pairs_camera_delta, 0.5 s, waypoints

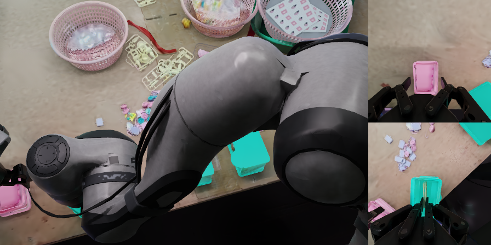R -229 188 900, -5 40 92, 85 51 -17, 9. L -432 167 938, 0 43 90, 96 -26 12, 88. Camera 955, 0 -43 -90

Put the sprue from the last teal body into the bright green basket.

R: position x=+33 y=-57 z=-102 rotation rx=-1.6 ry=+2.9 rz=-0.9 grip=-9 | L: position x=+51 y=-24 z=-61 rotation rx=+0.2 ry=+5.6 rz=+11.6 grip=+1
